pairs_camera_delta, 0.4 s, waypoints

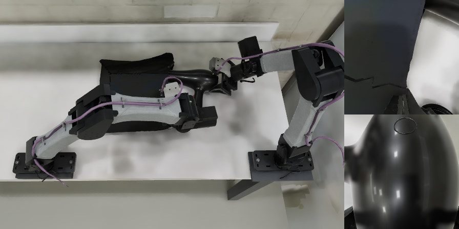R 157 -128 1044, -73 20 65, 10 -91 39, 77. L -9 -26 962, -23 -28 93, 96 -24 16, 0. Camera 942, 2 -41 -91

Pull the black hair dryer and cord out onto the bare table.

R: position x=+76 y=+0 z=+0 rotation rx=-1.3 ry=-0.2 rz=-3.3 grip=-10 | L: position x=+8 y=-1 z=-5 rotation rx=+0.0 ry=-0.3 rz=+0.0
